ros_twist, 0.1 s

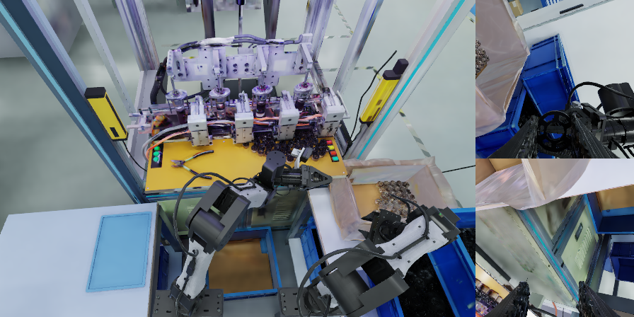R 184 -342 246, 49 24 -84, -85 35 -39, 36. L 311 -241 299, -9 -100 0, -32 3 95, 23. Camera -96 46 1015, 57 -1 -82, -2 -100 0

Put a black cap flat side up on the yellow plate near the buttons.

right_twist: {linear: {x: -0.163, y: -0.171, z: -0.041}, angular: {x: -1.18, y: 0.78, z: 0.25}}
right_gripper: {position: 0.035}
left_twist: {linear: {x: 0.092, y: 0.011, z: -0.048}, angular: {x: 0.80, y: -0.46, z: 0.48}}
left_gripper: {position: 0.019}
